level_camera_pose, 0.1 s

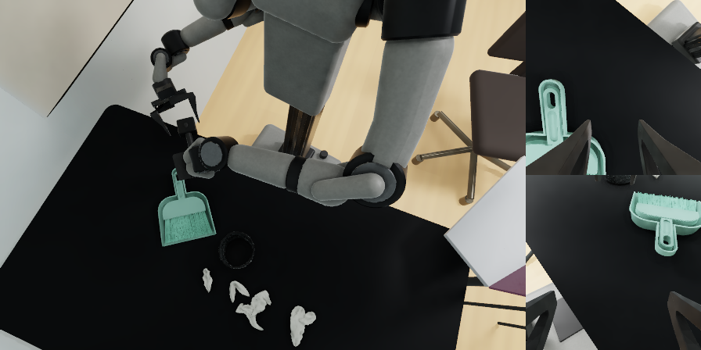R -235 775 434, 41 48 -78, -89 1 -46, 89. L -169 746 302, -11 93 36, 96 1 27, 37. Base. Camera 868, 0 94 34, 100 0 0
R441694358541548422411501454089 L458686326489593536596501527037 B500500500

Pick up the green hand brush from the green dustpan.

L458687326489593536596501527037 B510500498
